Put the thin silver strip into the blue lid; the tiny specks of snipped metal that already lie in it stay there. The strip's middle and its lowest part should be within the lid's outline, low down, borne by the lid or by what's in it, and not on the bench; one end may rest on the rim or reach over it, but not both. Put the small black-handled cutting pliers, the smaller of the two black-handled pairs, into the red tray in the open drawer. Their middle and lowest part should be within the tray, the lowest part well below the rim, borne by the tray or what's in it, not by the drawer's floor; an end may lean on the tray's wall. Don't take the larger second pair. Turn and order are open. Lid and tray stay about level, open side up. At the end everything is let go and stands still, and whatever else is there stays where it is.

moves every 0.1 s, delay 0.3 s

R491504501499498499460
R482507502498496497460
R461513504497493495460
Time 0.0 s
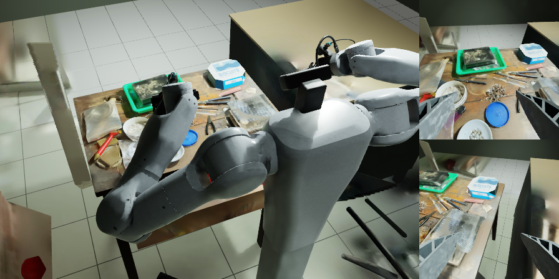C543 R579691543452561563580502560078e666639449 L467686500484557581598497522079e448683383

R446518505495490494476
R432521504494487494489
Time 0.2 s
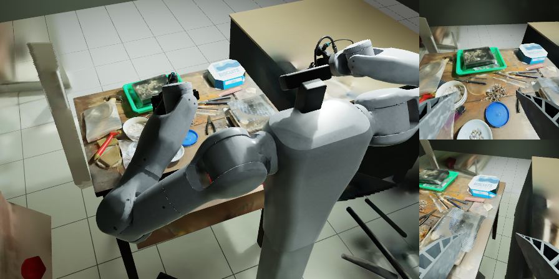C543 R577693543452563561579501561055e665640452 L467686500484557581598497522079e448683383

R430521506494486494500
R427521505494486494500
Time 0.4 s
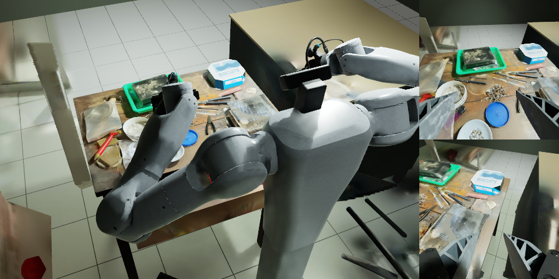C543 R570697544453567557576499565029e662646459 L467686500484557581598497522079e448683383

R428522504494487493500
R427522503494486493500
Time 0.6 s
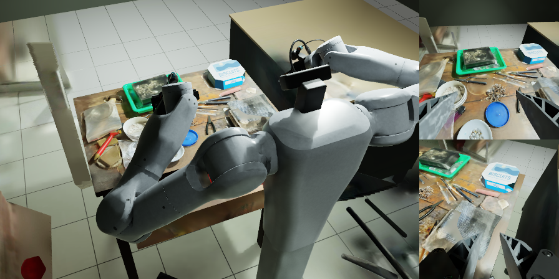C543 R558702546452572550570498571023e654654470 L467686500484557581598497522079e448683383

R428522503493486493500e431493540
R430523503493487492500e426482535
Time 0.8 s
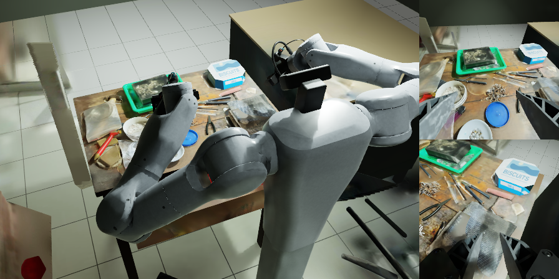C543 R545707547452577542563497577023e643660480 L467686500484557581598497522079e448683383

R432519508496487491500
R433523507496489493500
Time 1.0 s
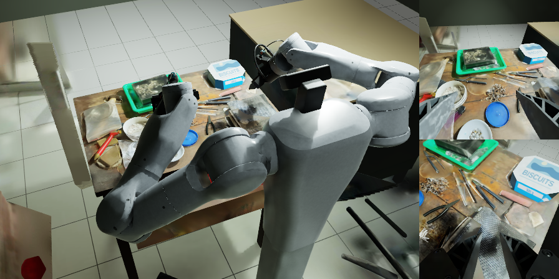C543 R532713548453582533555498583023e630662488 L467686500484557581598497522079e448683383

R435529505496491494500
R449534504499495496500e426495496
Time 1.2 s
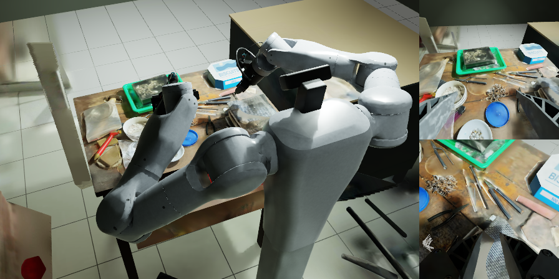C543 R519718549455586524547500588023e616659494 L467686500484557581598497522079e448683383

R461535503e441503489
R480529503
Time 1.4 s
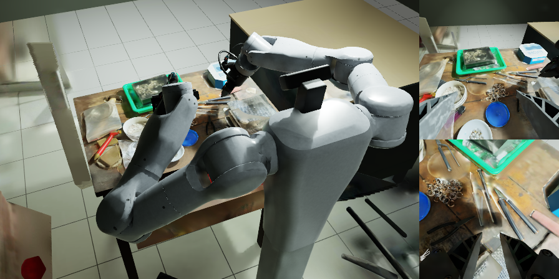C543 R506724551458589518541501591023e599657497 L467686500484557581598497522079e448683383

R490522500
R496512499
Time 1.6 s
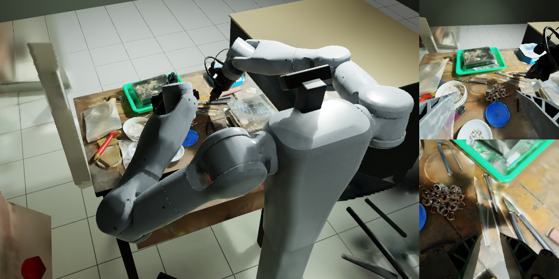C543 R496731552459590516538501592023e585657496 L467686500484557581598497522079e448683383

R499505499
hold
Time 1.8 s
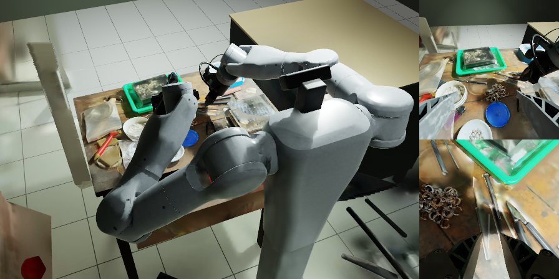C543 R493736552459590517538500593023e579658494 L467686500484557581598497522079e448683383

hold
hold
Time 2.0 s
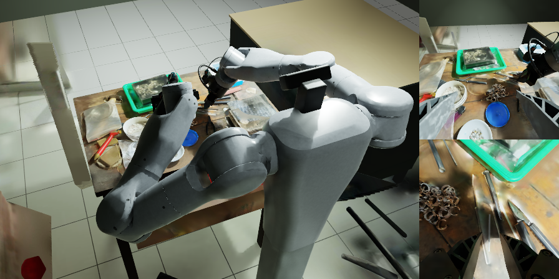C543 R493738552459590517538500593023e577659494 L467686500484557581598497522079e448683383

hold
R499503500500500500495
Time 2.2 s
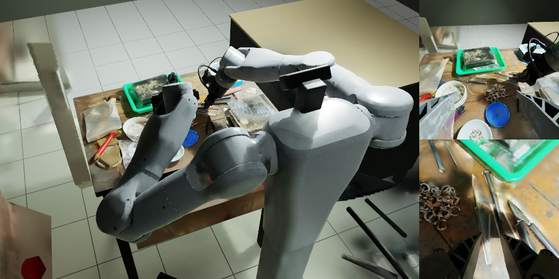C543 R493738552459590517538500593023e577659494 L467686500484557581598497522079e448683383

R497505500500500500495
R497506499
R498506499
R498506500
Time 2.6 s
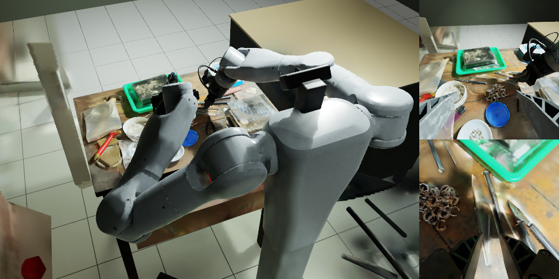C543 R492738552459590517538500592019e576660493 L467686500484557581598497522079e448683383

R498506500
R498506499
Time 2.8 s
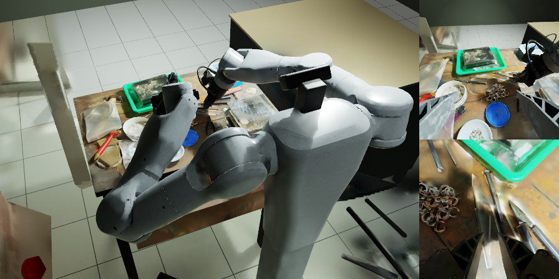C543 R492739552459590517538500593018e575660493 L467686500484557581598497522079e448683383

R499507499
R500506500
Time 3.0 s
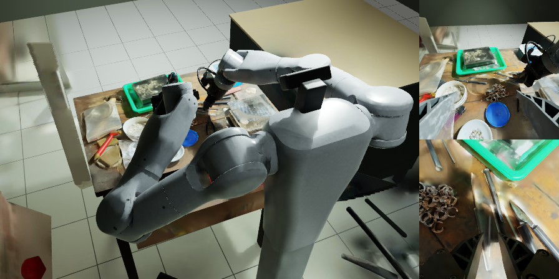C543 R491741552459590517538500592018e574661492 L467686500484557581598497522079e448683383

R500505500
R500504500
